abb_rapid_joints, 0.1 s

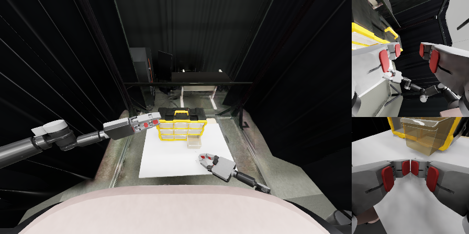R joints -113 83 -102 60 -60 35 -137, 380 -210 28, 58 63 -52, 69 -71 -10, 9. L joints -106 -36 139 -108 -156 22 38, 459 98 442, 44 -90 -8, -24 -20 95, 61. Torso joints 235. Base. Camera 78 -1 890, 66 -1 -75, -1 -100 0
T_ROB_R: MoveAbsJ [-113.3,83.0,-101.6,59.9,-60.4,35.0,-137.5], vmax, fine, tool0;
T_ROB_R: g_MoveTo 8.8;
T_ROB_L: MoveAbsJ [-105.9,-36.0,139.2,-107.9,-156.4,21.9,38.0], vmax, fine, tool0;
T_ROB_L: g_MoveTo 60.5;
Set_torso [235.5];
Set_base [0.0,0.0,0.0];

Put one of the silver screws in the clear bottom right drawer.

T_ROB_R: MoveAbsJ [-112.1,81.8,-101.5,58.2,-59.8,36.5,-137.5], vmax, fine, tool0;
T_ROB_R: g_MoveTo 9.0;
T_ROB_L: g_MoveTo 60.4;
